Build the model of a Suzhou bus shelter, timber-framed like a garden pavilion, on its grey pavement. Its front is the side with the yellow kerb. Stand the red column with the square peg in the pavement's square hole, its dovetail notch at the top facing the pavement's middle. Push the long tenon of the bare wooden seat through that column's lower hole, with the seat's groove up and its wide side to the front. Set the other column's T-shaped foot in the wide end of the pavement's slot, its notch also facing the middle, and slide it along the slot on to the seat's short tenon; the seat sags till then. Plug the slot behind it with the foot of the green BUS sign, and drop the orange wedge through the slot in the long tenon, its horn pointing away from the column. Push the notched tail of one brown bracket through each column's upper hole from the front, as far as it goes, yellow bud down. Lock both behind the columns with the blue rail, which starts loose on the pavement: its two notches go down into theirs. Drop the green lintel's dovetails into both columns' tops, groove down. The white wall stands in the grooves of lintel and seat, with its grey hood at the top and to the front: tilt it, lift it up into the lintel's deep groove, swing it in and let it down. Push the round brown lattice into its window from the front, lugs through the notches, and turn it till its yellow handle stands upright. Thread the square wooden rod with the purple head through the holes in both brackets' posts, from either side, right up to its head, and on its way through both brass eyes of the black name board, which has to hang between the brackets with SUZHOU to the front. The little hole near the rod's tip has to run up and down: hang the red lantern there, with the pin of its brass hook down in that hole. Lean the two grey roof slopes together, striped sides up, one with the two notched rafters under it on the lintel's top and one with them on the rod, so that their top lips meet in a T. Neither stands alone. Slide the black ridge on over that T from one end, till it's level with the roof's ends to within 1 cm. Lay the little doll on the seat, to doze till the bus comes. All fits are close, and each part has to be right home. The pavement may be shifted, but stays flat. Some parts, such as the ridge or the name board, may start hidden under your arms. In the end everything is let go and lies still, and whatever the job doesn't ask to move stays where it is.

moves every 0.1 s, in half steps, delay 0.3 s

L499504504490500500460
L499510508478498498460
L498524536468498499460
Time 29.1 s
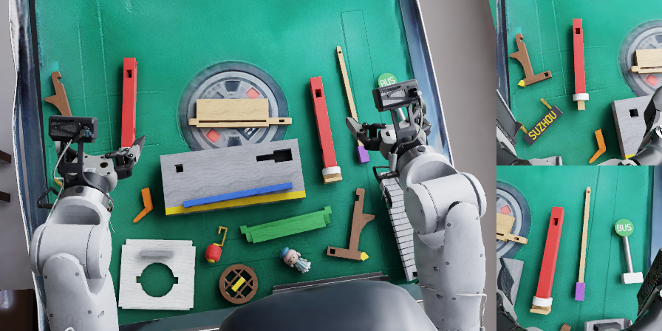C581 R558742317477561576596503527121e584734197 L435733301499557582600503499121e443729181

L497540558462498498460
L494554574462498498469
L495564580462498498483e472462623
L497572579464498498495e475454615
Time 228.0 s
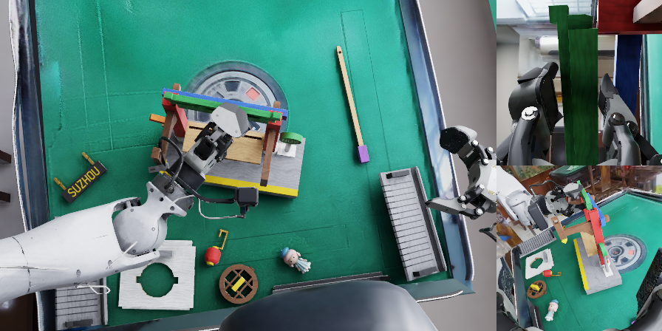C581 R564702284406500534533527591120e643646209 L495718307565496576502600504035e400670232

L495498503e495504493
L497498504e495506493
L496498501
L498498502
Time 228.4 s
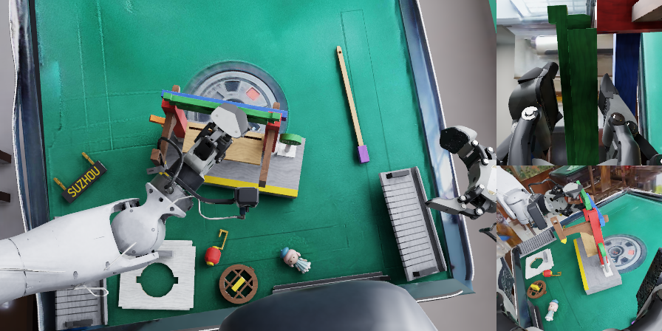C581 R564702284406500534533527591120e643646209 L495718307565499576499600503035e399669231

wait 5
L498500502502500502490
hold
L497504504
L497508504
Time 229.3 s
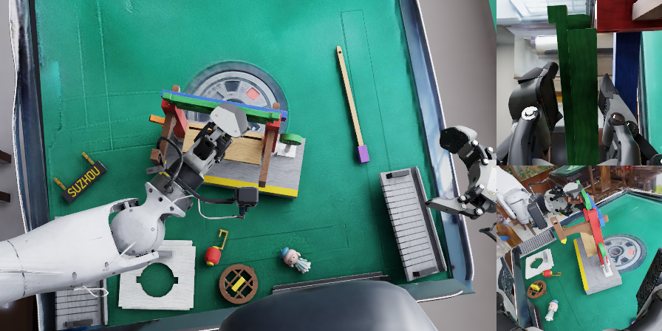C581 R564702284406500534533527591120e643646209 L495718307565499576498600503035e399669230

L495510503
L495510503
L498510502
L498512500
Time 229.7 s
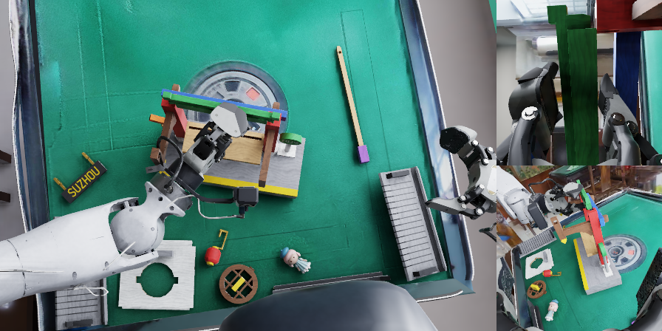C581 R564702284406500534533527591120e643646209 L495718307565498576499600504035e399669231

L498512498
L499512496
L498512498
L498514500
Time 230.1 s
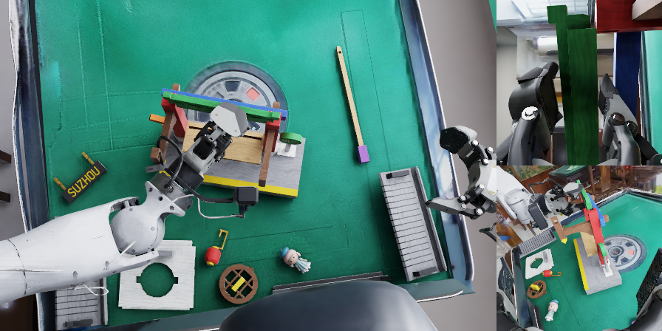C581 R564702284406500534533527591120e643646209 L495718307565498576499600504035e399670231

L498516500e499512494
L496518499e499514494
L496518499
L496518499
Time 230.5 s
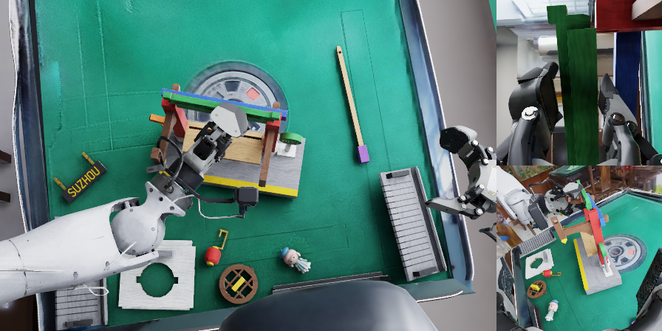C581 R564702284406500534533527591120e643646209 L495718307565497576499600505035e399670231

L496518497
L496518497
L496518497
L496518497
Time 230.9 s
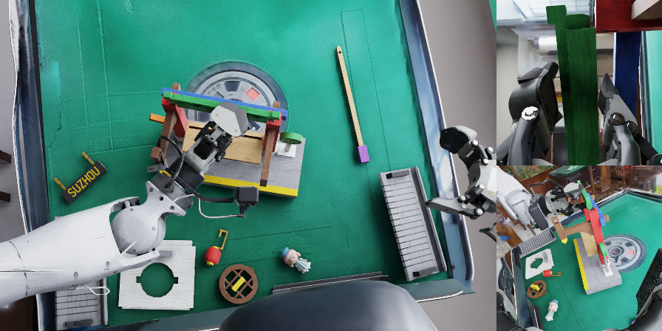C581 R564702284406500534533527591120e643646209 L495718307565497576499600505035e398671230

L496518497
L496518497
L496518497
L496518497
L496518497
L496518497
L496518497
L496512499497498504490
L496508499497498506490
L496502499497498506490
L496498499
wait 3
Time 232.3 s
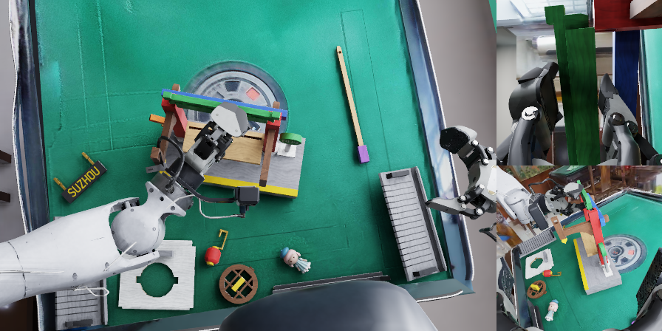C581 R564702284406500534533527591120e643646209 L495718307564499577497600504035e398670230

hold
L498500500502500502490
L498500500501498504490
L498504500
L500506500
L500508498
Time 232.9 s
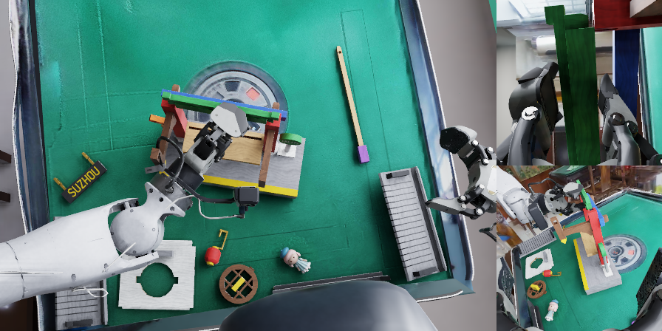C581 R564702284406500534533527591120e643646209 L494718307563500577495600504035e398670230

L500510498
L502510498
L504508501
L502506500
